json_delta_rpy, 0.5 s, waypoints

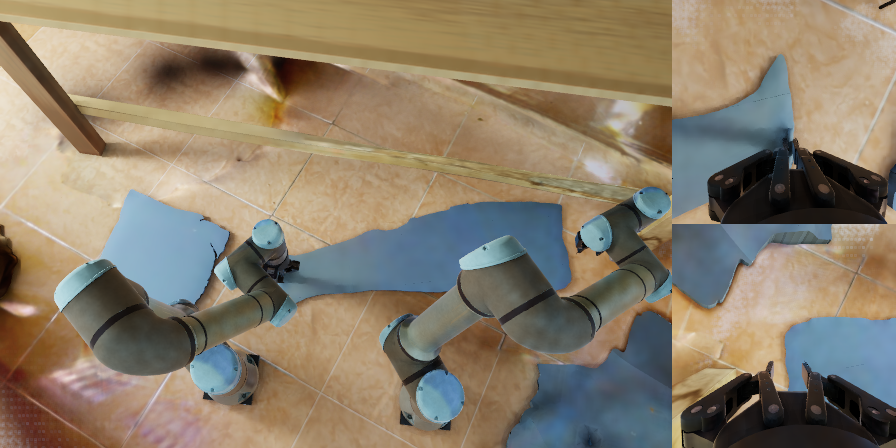R 455 -698 141, -1 0 -100, -2 100 0, 48. L 320 186 27, 0 0 -100, 0 100 0, 9. Camera -116 -36 1471, 39 5 -92, 12 -99 0

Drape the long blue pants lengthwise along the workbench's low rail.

{"right": {"position": {"x": -13.9, "y": 29.6, "z": -1.6}, "rotation": {"roll": -0.1, "pitch": -0.8, "yaw": -0.5}}, "left": {"position": {"x": -9.6, "y": 32.5, "z": -1.4}, "rotation": {"roll": 0.2, "pitch": 0.1, "yaw": 0.0}, "grip": 0.00}}
